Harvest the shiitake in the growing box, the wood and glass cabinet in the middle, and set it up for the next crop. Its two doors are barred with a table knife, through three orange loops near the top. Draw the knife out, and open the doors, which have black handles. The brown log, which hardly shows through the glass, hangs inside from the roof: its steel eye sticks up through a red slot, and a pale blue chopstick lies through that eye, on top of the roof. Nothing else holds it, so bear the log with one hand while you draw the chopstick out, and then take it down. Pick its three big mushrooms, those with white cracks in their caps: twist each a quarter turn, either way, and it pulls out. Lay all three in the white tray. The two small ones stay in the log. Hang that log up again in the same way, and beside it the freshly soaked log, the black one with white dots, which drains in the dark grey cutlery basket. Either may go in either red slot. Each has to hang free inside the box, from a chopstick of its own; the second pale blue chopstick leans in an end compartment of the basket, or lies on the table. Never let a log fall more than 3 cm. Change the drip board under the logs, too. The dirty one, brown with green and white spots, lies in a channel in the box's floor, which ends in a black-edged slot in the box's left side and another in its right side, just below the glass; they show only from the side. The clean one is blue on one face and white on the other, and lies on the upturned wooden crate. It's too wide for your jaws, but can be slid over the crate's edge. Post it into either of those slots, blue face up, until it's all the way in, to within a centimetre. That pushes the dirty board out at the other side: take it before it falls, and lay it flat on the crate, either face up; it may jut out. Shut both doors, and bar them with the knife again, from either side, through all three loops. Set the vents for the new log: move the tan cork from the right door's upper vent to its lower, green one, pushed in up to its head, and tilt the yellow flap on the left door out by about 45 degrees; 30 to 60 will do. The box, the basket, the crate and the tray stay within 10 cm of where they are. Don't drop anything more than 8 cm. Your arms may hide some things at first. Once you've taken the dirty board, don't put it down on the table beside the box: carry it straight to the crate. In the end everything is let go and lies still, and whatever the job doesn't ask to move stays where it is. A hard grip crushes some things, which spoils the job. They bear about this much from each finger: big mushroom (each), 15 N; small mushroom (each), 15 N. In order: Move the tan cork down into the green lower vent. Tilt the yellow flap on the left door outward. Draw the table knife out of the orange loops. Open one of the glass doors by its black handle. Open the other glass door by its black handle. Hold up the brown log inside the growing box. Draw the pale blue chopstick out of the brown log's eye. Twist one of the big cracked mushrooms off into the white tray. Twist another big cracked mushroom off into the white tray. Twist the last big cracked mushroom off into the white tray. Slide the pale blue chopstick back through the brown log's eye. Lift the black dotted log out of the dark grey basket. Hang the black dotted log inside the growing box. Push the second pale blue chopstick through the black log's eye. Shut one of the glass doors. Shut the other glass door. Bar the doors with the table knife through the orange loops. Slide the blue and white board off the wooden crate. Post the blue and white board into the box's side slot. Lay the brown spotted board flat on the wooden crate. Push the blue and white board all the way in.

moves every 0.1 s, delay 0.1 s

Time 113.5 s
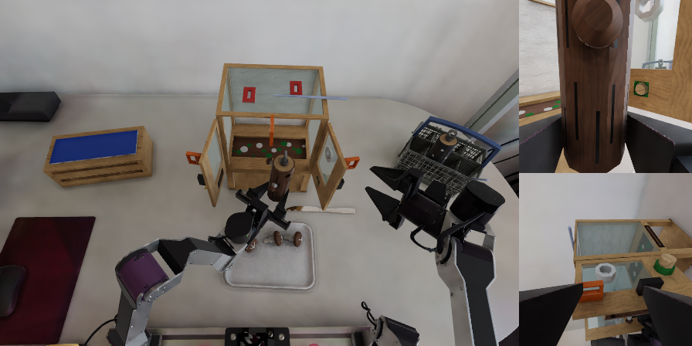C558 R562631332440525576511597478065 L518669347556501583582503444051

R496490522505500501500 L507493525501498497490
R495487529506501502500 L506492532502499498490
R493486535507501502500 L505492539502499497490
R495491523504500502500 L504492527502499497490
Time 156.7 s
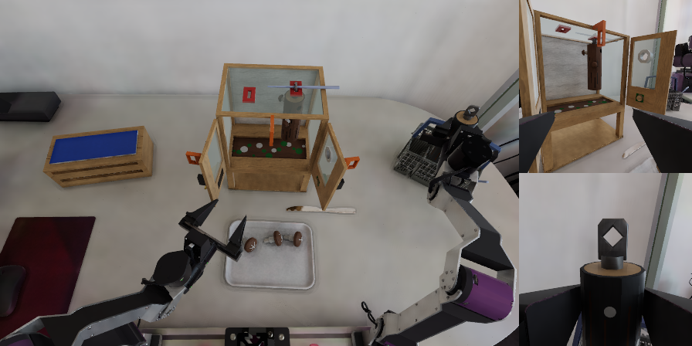C558 R633633374548502588587489452052 L485655322552498585585499448087

R465502479500492501490 L520515497496503504500
R475503485499494500490 L515514497496503504500
R476503484499495500490 L516513497497503504500
R471503482499494501490 L518515498496503504500
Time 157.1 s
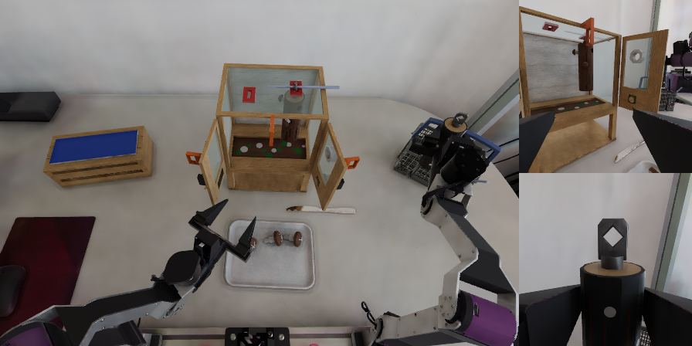C558 R622633368541502591591490459052 L491655321555498584584499445087

R465502479500492501490 L521515497496504504500
R476502484500494501490 L514514498497503504500
R477504484499495501490 L514515498497503504500
R472504482499494501490 L517515497497503504500
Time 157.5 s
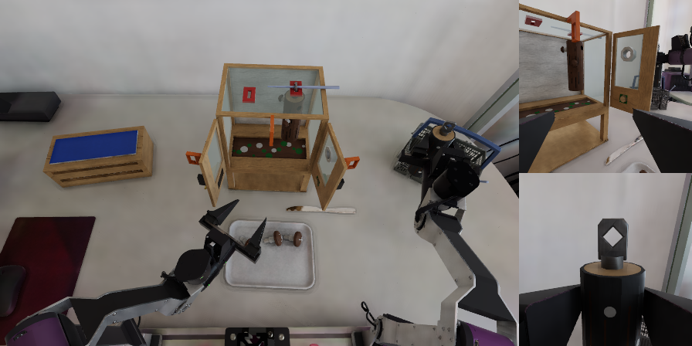C558 R612632361534501594594491467052 L497656321558499582582499442087

R465503479499492501490 L521515496497504504500
R475503485499494500490 L515514497497503503500
R476504485499494500490 L514514498497502503500
R472505482498494501490 L517514498497503504500
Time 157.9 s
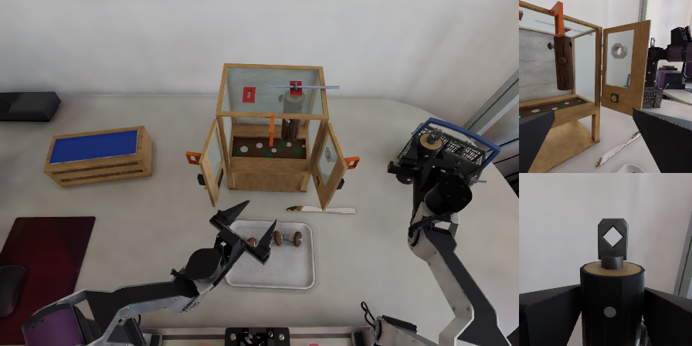C558 R602632355526501597596492474052 L504657321561499579579499439087

R466505479498492501490 L521514497497504504500
R476502485500494500490 L515514497497503504500
R477503484500495501490 L507515497497502504500
R471505482499494501490 L501515498497501504500
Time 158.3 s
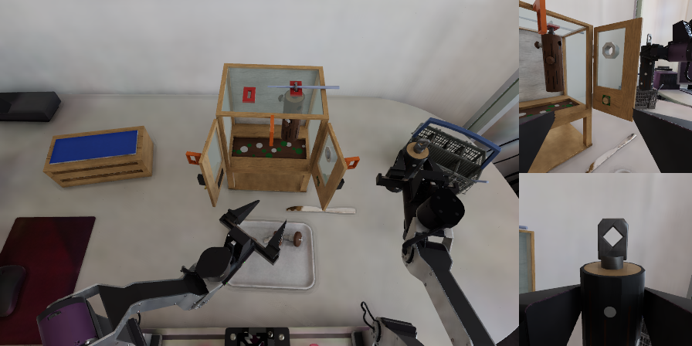C558 R591632348517501598598492483052 L510656320563499577577499437087

R467504479499493501490 L500514499497500504500
R478503485499495500490 L500513499497500504500
R478503485499495500490 L501513498497501504500
R473504482499494500490 L500513498497501503500
